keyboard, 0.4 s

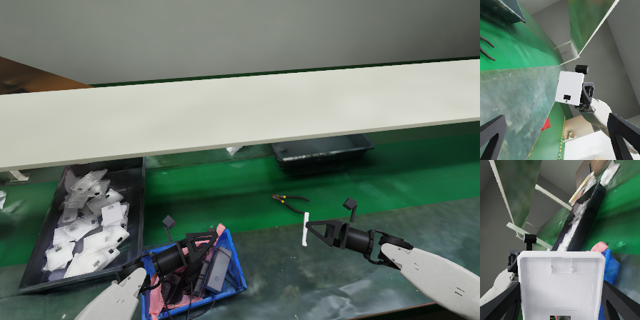R 193 595 345, -93 3 38, 22 85 47, 67. L -76 600 310, 88 -4 48, 16 -91 -38, 89. Base. Camera 837, 0 70 71, 100 0 0

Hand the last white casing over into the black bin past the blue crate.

R> a56 r6 s2 k3 q1 j10 x41 L> d49 r2 s11 i2 e6 l7
